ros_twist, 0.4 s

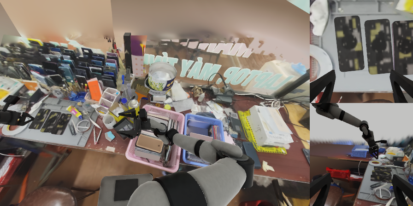R 342 -38 282, -1 99 17, 100 1 0, 84. L 451 507 131, 42 -9 -90, -18 -98 1, 75. Camera 96 -135 814, 55 -10 -83, -6 -99 8

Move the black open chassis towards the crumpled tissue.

right_twist: {linear: {x: 0.000, y: 0.000, z: 0.000}, angular: {x: 0.00, y: 0.00, z: 0.00}}
right_gripper: {position: 0.085}
left_twist: {linear: {x: -0.006, y: -0.012, z: 0.017}, angular: {x: 0.00, y: 0.00, z: 0.00}}
left_gripper: {position: 0.075}
